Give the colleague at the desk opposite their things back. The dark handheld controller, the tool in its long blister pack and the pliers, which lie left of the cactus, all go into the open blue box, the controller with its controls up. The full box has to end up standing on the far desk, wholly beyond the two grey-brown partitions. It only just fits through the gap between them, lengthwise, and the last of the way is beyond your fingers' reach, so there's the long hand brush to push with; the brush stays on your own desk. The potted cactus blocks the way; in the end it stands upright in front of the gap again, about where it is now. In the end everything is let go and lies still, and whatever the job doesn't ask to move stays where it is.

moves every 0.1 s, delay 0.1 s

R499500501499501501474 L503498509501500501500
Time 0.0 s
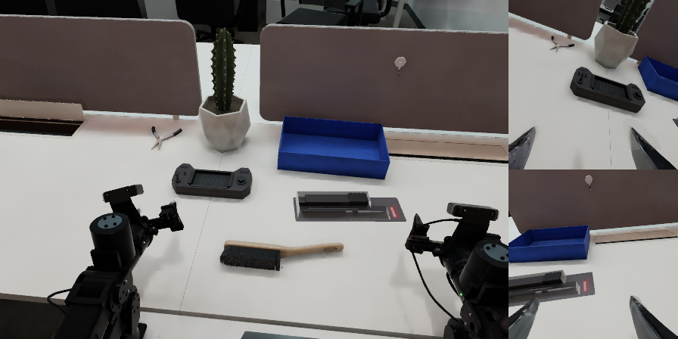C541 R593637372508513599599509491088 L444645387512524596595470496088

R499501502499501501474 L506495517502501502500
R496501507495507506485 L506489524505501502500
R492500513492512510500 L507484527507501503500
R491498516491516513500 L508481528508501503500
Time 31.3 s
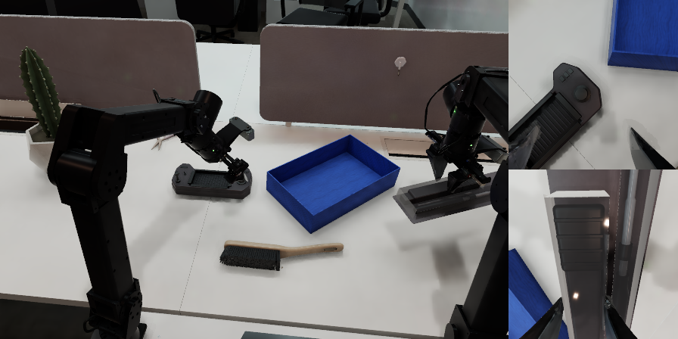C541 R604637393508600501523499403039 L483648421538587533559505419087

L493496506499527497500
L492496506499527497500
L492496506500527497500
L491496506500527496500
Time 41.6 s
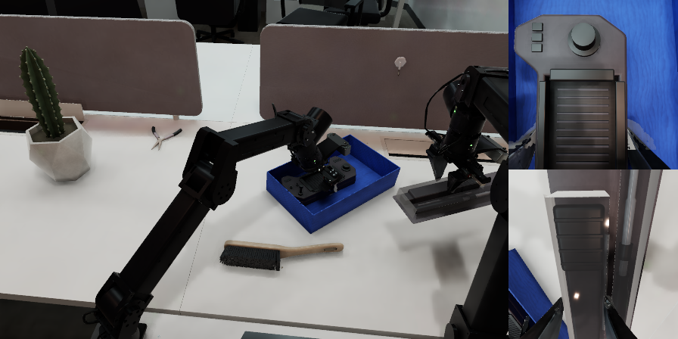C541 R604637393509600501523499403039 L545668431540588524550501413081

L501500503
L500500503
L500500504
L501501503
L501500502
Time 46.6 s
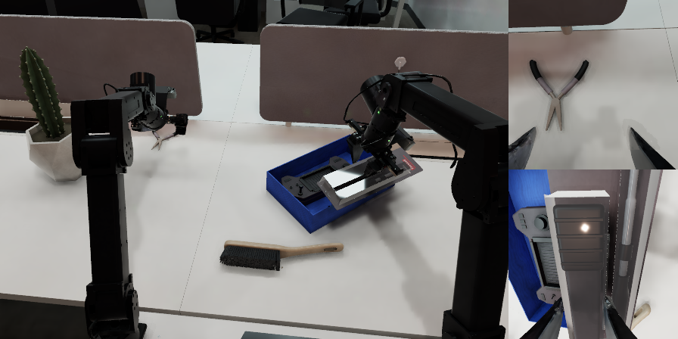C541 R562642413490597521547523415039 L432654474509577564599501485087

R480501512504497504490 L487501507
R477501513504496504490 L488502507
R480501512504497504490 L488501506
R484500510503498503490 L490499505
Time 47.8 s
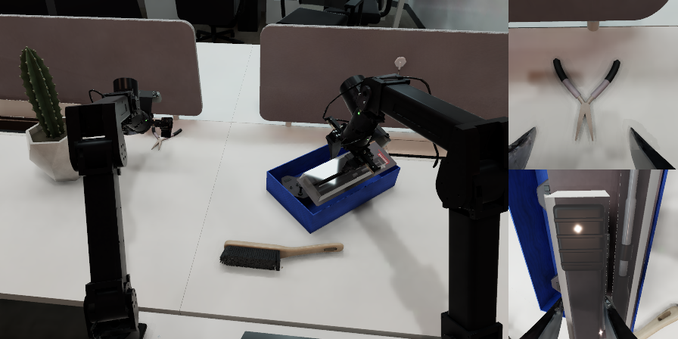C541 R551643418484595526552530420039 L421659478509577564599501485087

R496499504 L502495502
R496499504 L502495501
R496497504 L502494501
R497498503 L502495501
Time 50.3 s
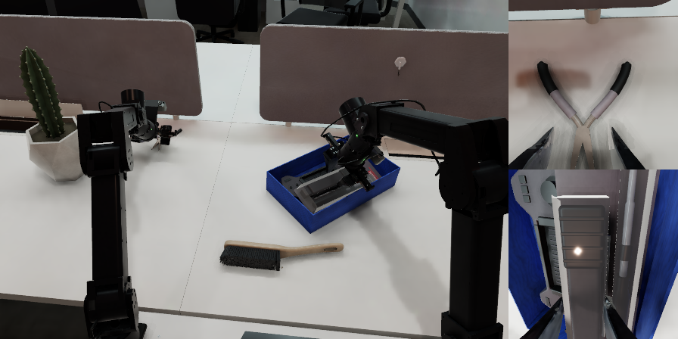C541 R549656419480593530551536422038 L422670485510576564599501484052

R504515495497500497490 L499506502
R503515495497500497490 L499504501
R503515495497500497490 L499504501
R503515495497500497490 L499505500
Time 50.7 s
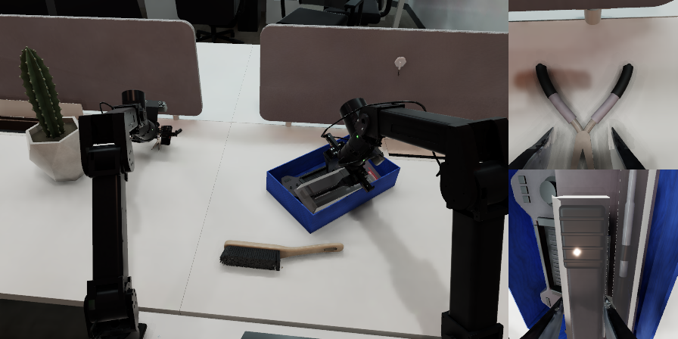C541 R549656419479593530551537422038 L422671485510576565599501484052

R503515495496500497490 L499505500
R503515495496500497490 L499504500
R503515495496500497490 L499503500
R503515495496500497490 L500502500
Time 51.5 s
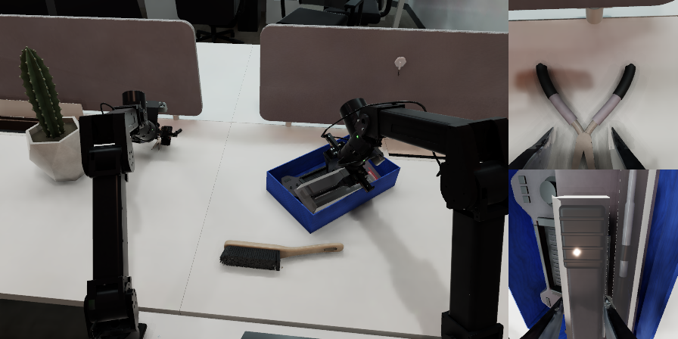C541 R549656419479593531551537422038 L422672486509576565599502484052

R504515495496500497490 L500502499
R503515495496500497490 L500502499
R503515495496500497490
R503515495496500497490 L500502499
R503515495497500497490
R503515495497500497490
R503515495497500497490
R504515495496500497490
R503515495496500497490
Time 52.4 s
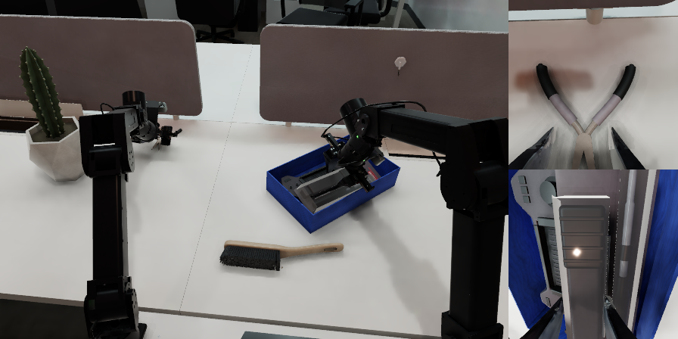C541 R549656419479593531551537422038 L422672486509576565599502484052

R503515495496500497490
R504509494496500497490
R505502493496500497490
R505506493496500497490
R504510493497500497490
R502511497
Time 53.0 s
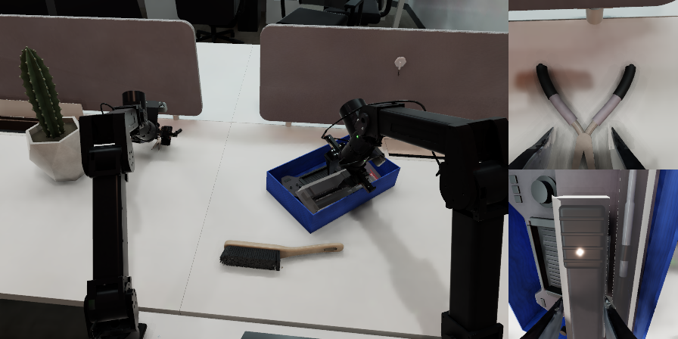C541 R550657418481594528551534421038 L422672486509576565599502484052

R502513496
R501513496
R500511496
R500508496
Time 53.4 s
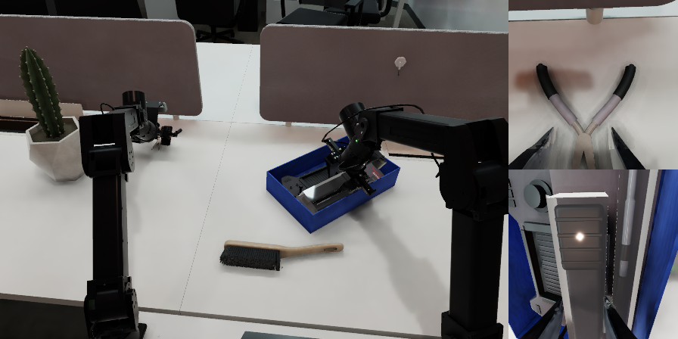C541 R551659418482594529552534421038 L422672486509576565599502484052

R501507496
R500507496
R500507496
R501506496
R500505496
R500505496
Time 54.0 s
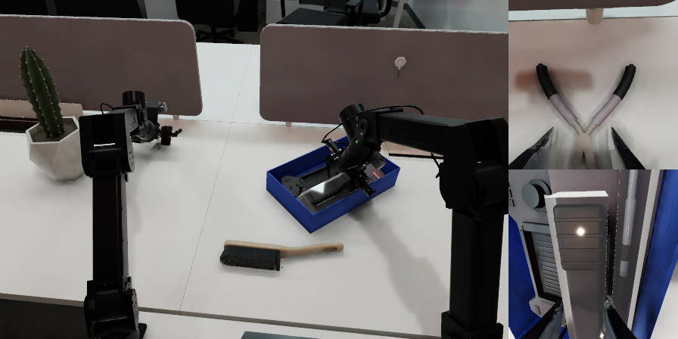C541 R551660418482594529552534422038 L422672486509575565599502484052

R501504496
R501504496
R501503497
R501503497
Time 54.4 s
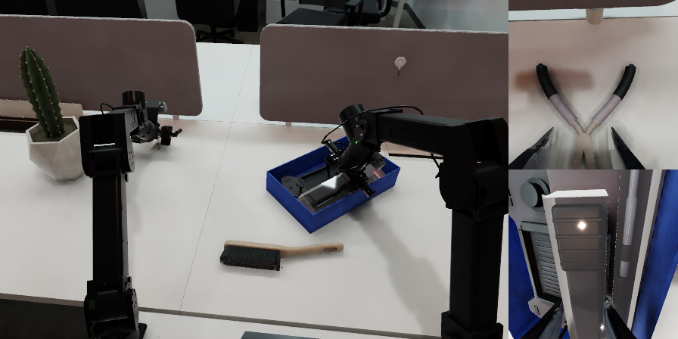C541 R551660418482594529552534422038 L422672486509575565599502484052

R501502497
R501502497
R501502497499500500514 L500501499500500500460
R501502498499500500513 L500501499500500500460
R501502497499500499511 L504501498499501499461
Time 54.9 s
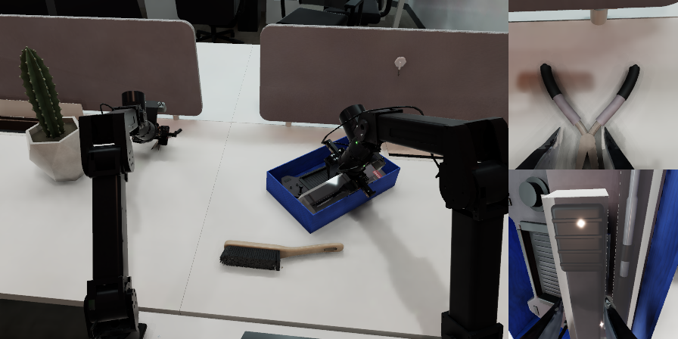C541 R551661417482594527552533421043 L421672486508575566599503485030

R500495504 L502502498499500499480
R500495505 L502502498499500499487
R499495504 L503502498499500500487
R499495504 L502502498499501500487
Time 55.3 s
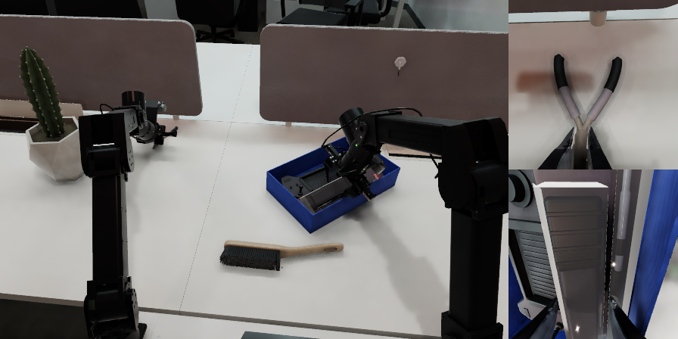C541 R551662416482595526552531421049 L421671486508575566599503485013

R499493504 L502491495
R500492504 L502481493
R500492503 L504468490
R501493501 L505456491501502500490
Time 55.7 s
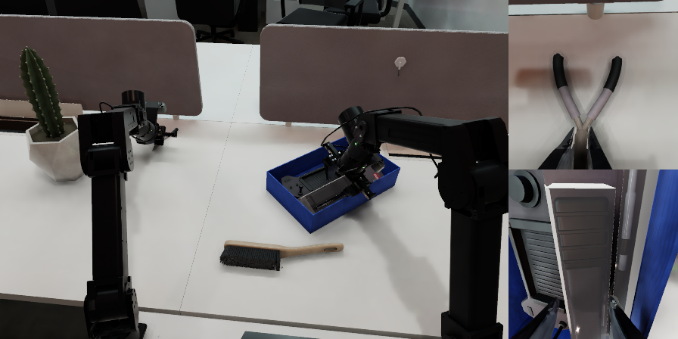C541 R551661417482595527552532421049 L422671483509578562599501485013

R501493501 L505445495505502500490
R501494501 L503451501507502501490
R501484501 L513459499507504500490
R501473501 L523466494506506500490
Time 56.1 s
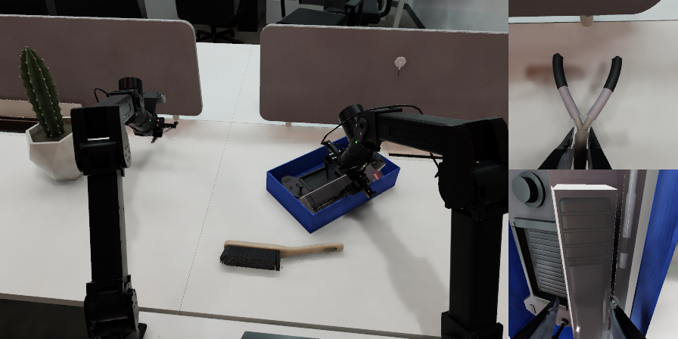C541 R551660417482595526552532421049 L424661478510579560599500484013

R502466500 L533468492507509500490
R504467497501500499500 L536469495508510500490
R508475492501499497500 L535474496508510500490
R511480491502498495500 L534476496508510500490
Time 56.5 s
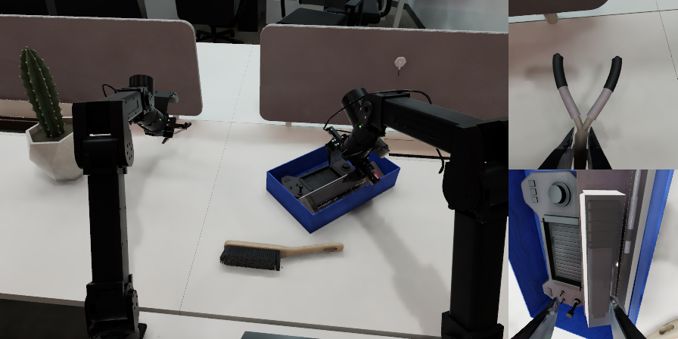C541 R551649417482594528552533421049 L436657472516580558597499474013

R514485490502496494500 L534476496508510500490
R515489489502496494500 L535475497509510500490
R515493488503496494500 L536476497509510500490
R516494489503496493500 L536476496508510500490
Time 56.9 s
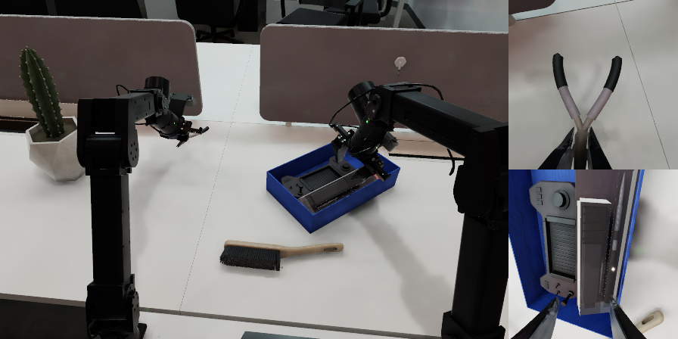C541 R555644413487595529558531425049 L449656466523580555593499464013

R516494490504496493500 L536476496508509499490
R517495490504495493500 L536477496508509499490
R517495490504495493500 L536477496508510499490
R516495491505495493500 L536477496508510498490
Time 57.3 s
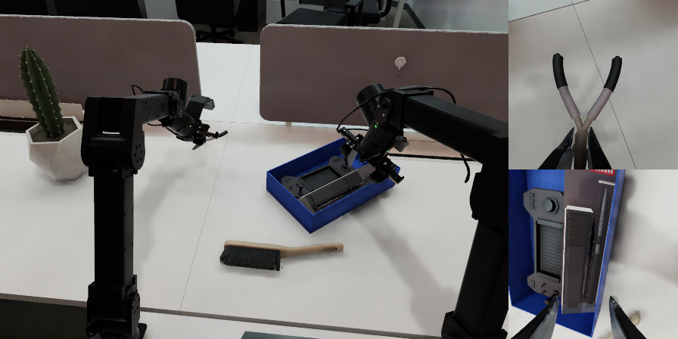C541 R561642408492595532564529429049 L463655461529580553588499453013

R515495491505496493500 L537477495508510498490
R515495492504496493500 L537478495508509498490
R516496492504496493500 L538478495508510498490
R517496491504495493500 L537478496508510498490
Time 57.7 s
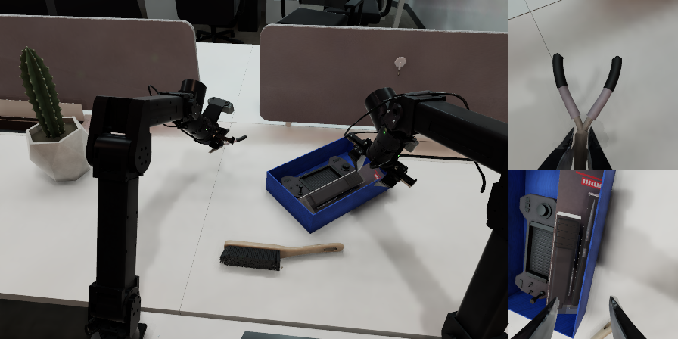C541 R566641404498594535570527433049 L476654455535580549582499443013

R517495491505495493500 L537477496507509498490
R516495491505495493500 L538478495507509497490
R516496491504496493500 L538478494507509497490
R516496491504496493500 L538477495507509497490
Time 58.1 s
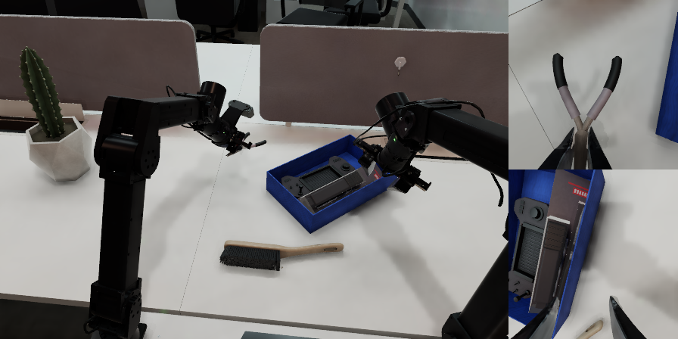C541 R571640399502592539575524439049 L489653450540580545576499435013

R516496491504496493500 L538477494507510497490
R516495491504496493500 L539477495507510497490
R516496491504495492500 L539480494506510497490
R516496491504495492500 L539482494506509497490
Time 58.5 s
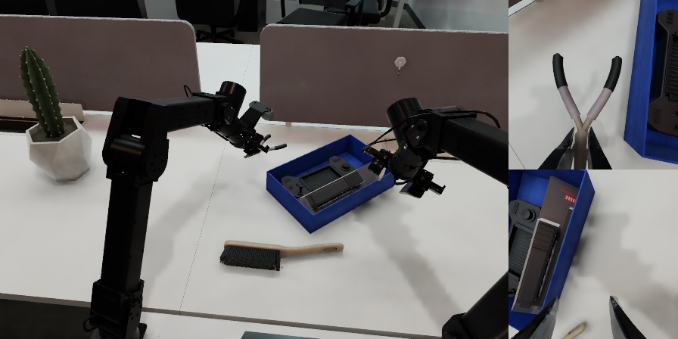C541 R576639395507590543580520444049 L503651444545579541568499426013

R516496491504496493500 L539484493505509497490
R516495491504496493500 L539483493505509497490
R516496491504496493500 L540483493505508497490
R516496491504496493500 L540484493505507496490
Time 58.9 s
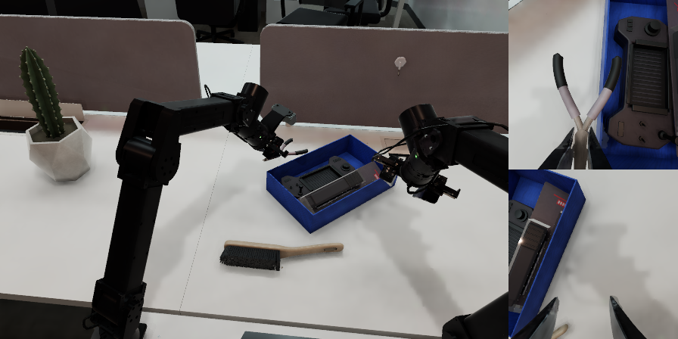C541 R582637390511588547584516449049 L516650439550579536559499419013

R516496491504496492500 L540486493505504496490
R516496491504495492500 L539487494505502497490
R516496491504495492500 L538492495505500497490
R515496492504496493500 L534497497505499496490
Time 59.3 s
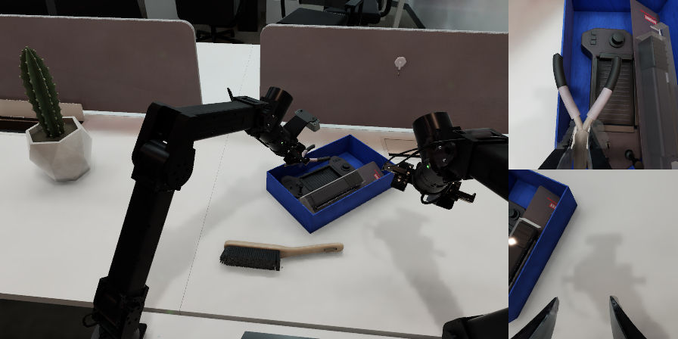C541 R587636386516585551588511454049 L530651433552579532553500416013

R510497495503497495500 L523495502505499496490
R513496493503497495500 L513497508506499496490
R516496491503497494500 L507499510506499495490
R516495490504496494500 L505502511506498496490
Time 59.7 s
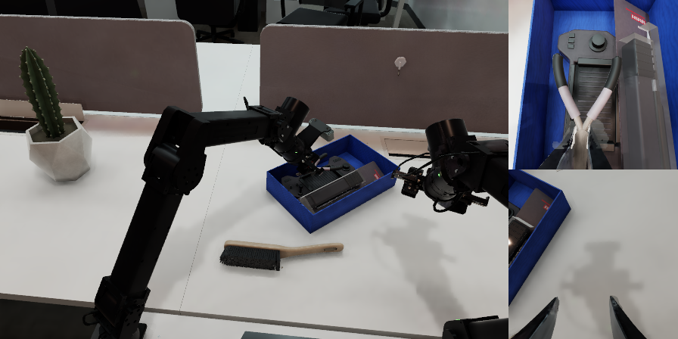C541 R592635382519582554590507458049 L536656429551579532553500415013

R513497492503496495500 L506499511505499496490
R510497495502497496500 L507495510506499495490
R507498497502497497500 L507493509505500495490
R506498497502497497500 L507492509505500495490
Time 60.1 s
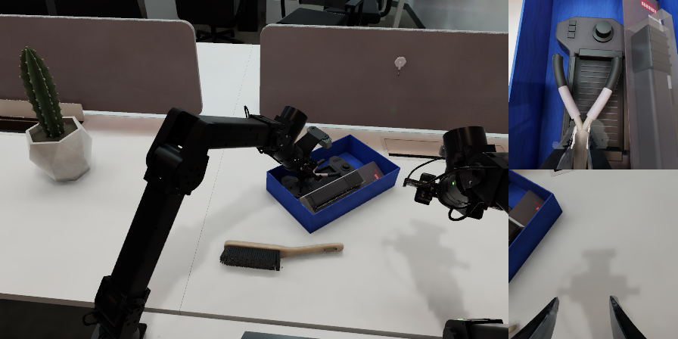C541 R597634379521579557592503461049 L536661430551580533554500416013

R506498497502498498500 L508492509505500495490
R505498497502498498500 L507494509505500496490
R505498498502498498500 L507496508504500496490
R504498499 L506496508504500496490
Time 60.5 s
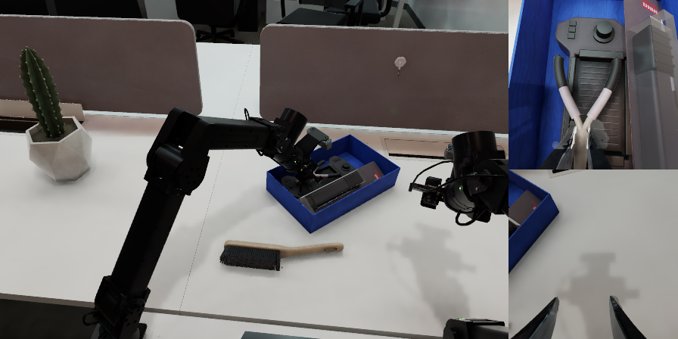C541 R599634377522578559593501463049 L536662430552578534554501416013

R502498501 L506495507504500497490
R500499502 L505494506503500497490
R500500502 L504494506503500498490
R500499502 L504494506503500498490
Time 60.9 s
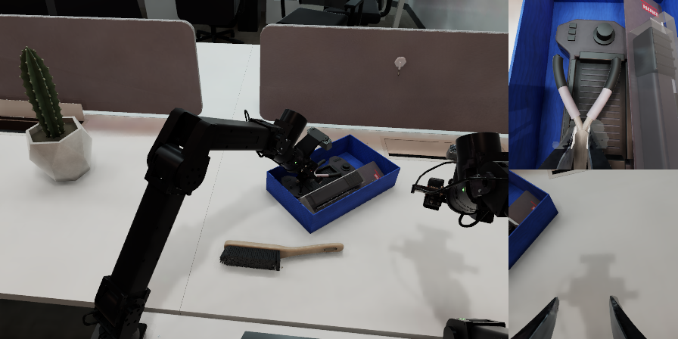C541 R599634376523577559593500464049 L537662431553578535554501416013

R500499502 L504494505503500498490
R500499502 L503494505503500498490
L503494505503500498490
L503494505503500498490
L503494504
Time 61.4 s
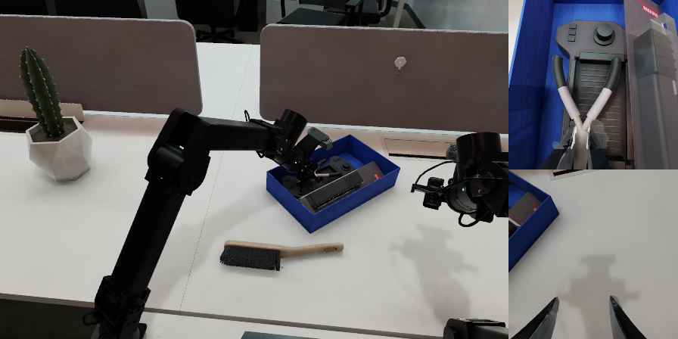C541 R599633377522577560593501464049 L537662431553577535554501416013

L502495503
L502495503
L502495502
L501495502
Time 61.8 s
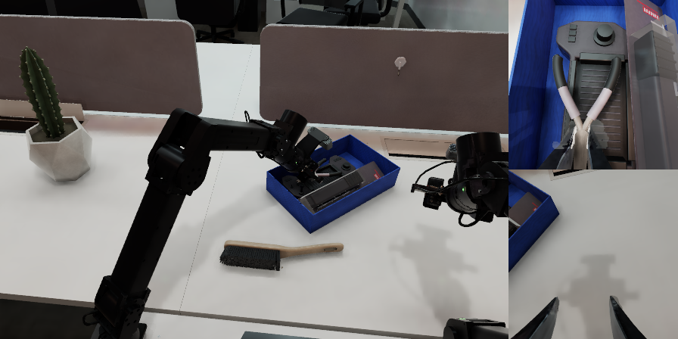C541 R599633377522577560593501464049 L538662431553577536554501416013

L501496502
L501496501
L501497501
L501497500
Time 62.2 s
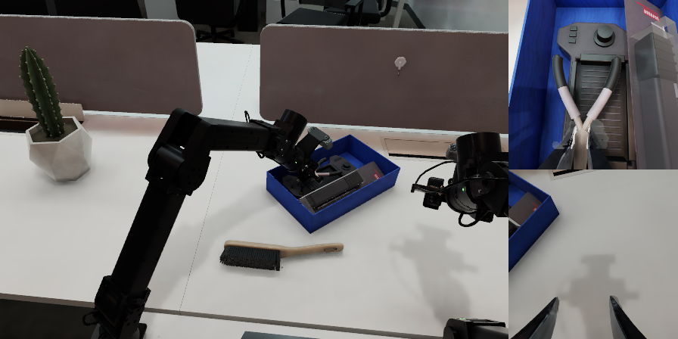C541 R599633377522577560593501464049 L538662432553576536554502416013

L501498500
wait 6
L500498500500500500521
L500498500500500500521
L500499499499500500517
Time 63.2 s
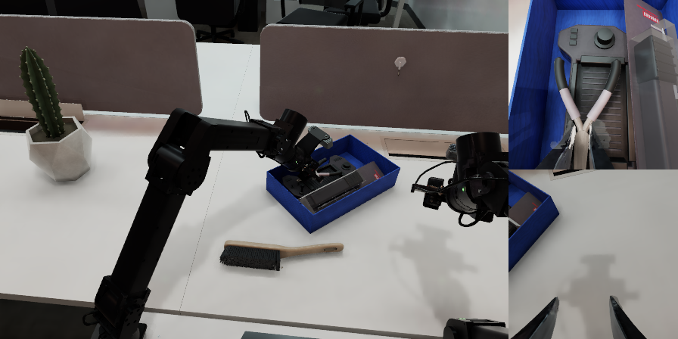C541 R599633377522577560593501464049 L538661432554575537554502416024

L497506497
L496491497498500502500
L496474499
L492469511502500496500
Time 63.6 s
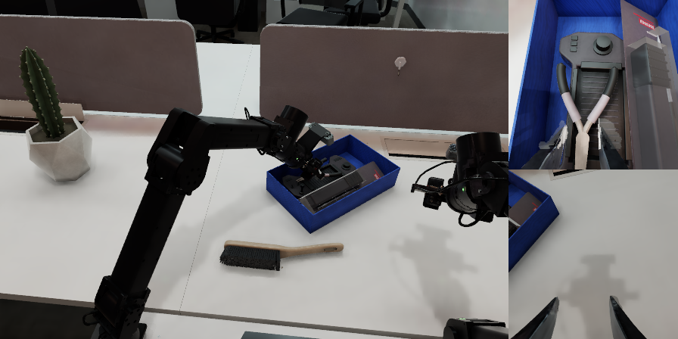C541 R599633377522577560593501464049 L538658432554575537554502416033

L487473523506500491500
L483489532507500488500
L482498533508499488500
L490500522506500491500
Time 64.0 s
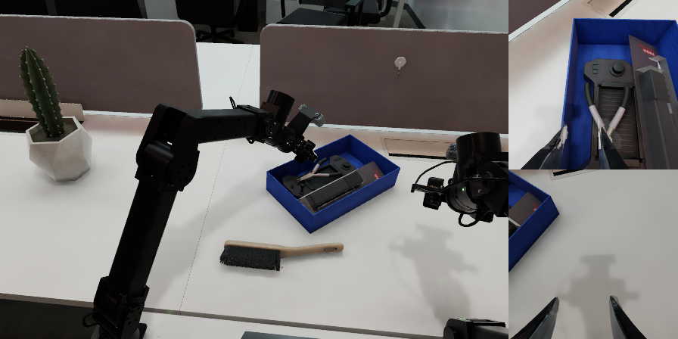C541 R599633377522577560593501464049 L534649441562566542555501417033

L498509509504501496500
L502517501
L500524500
L499522501
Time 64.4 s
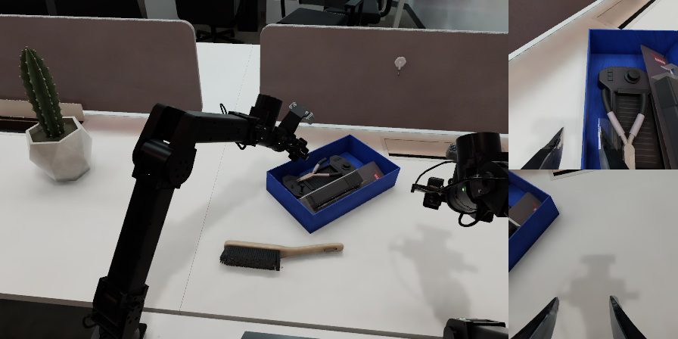C541 R599633377522577560593501464049 L532651445566559545556501417033

L499517501
L499515501500500500500
L499515501
L498515501
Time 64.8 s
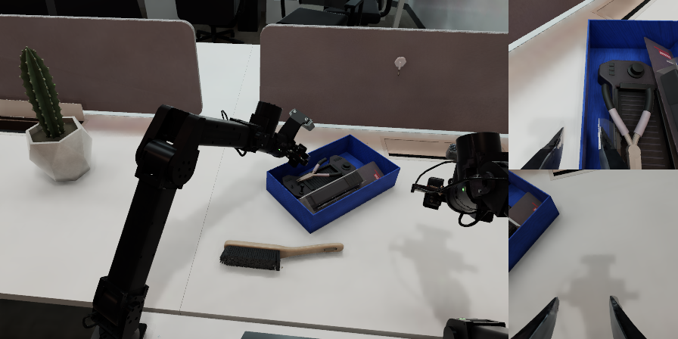C541 R599633377522577560593501464049 L533655445567559545555502417033

L498515501
L498514501
L498511500
L498509499
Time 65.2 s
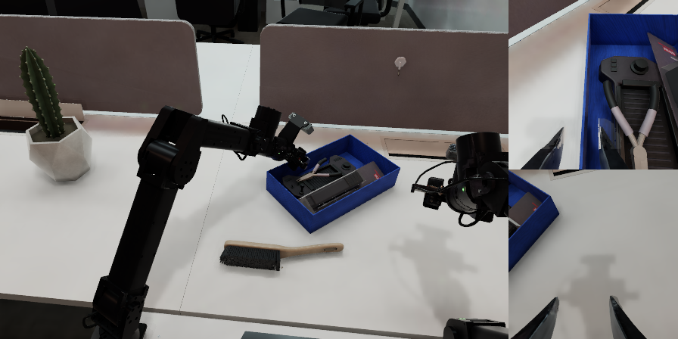C541 R599633377522577560593501464049 L532658446567559546555502417033

L498507500
L498507500
L499507500
L499506500
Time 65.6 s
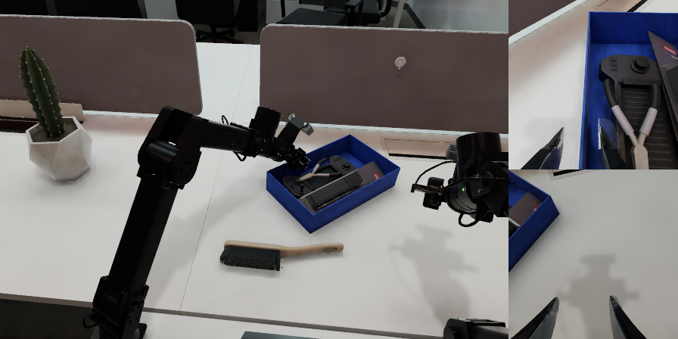C541 R599633377522577560593501464049 L532658445567559546555501417033

L499505500
L499503500
L499502500
hold
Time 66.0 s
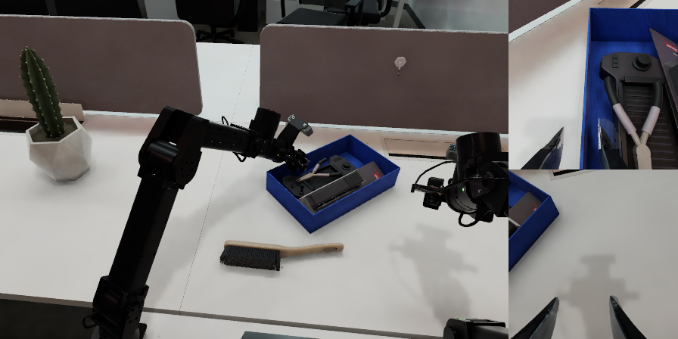C541 R599633377522577560593501464049 L532659446567559545555501417033

hold
hold
L500501499500500500467
L500501499500500500467
L500500500500500499480
